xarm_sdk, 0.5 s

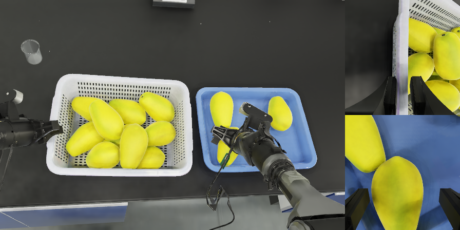R 290 -320 60, 38 -17 -91, -44 -90 -2, 78. L 302 150 105, 38 -54 -75, -3 -82 57, 15. Camera -3 -1 859, 42 -17 -89, -6 -99 16
right.set_servo_cartesian([290.3, -319.7, 59.8, -178.9, -24.4, -26.7])
right.set_gripper_position(682)
left.set_servo_cartesian([301.7, 150.3, 105.0, 142.8, -19.3, 12.1])
left.set_gripper_position(130)

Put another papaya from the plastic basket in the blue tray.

right.set_servo_cartesian([277.3, -239.9, 142.6, -173.4, -19.9, -20.4])
right.set_gripper_position(673)
left.set_servo_cartesian([299.8, 150.2, 100.8, 143.4, -19.0, 11.7])
left.set_gripper_position(0)
